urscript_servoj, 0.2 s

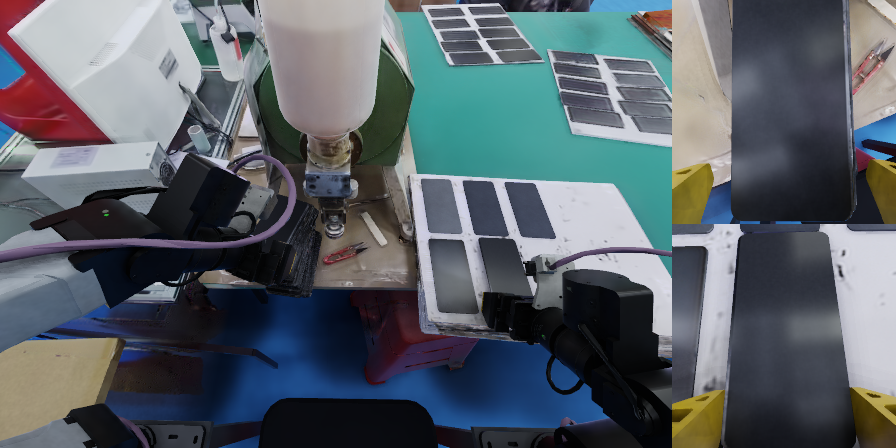R joints 9 41 16 -25 9 9, 223 -299 68, 66 -5 -75, -5 -100 2, 71. L joints -32 78 54 -37 -4 -11, 285 143 131, 45 -21 -87, -35 -93 4, 91. Camera 58 5 561, 54 2 -84, 2 -100 -1
servoj([0.1621, 0.7116, 0.2810, -0.4352, 0.1545, 0.1527]) # right
rq_move(64) # right
servoj([-0.5667, 1.3549, 0.9401, -0.6372, -0.0693, -0.1957]) # left
rq_move(9) # left

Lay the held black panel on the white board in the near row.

rq_move(73) # right
rq_move(12) # left
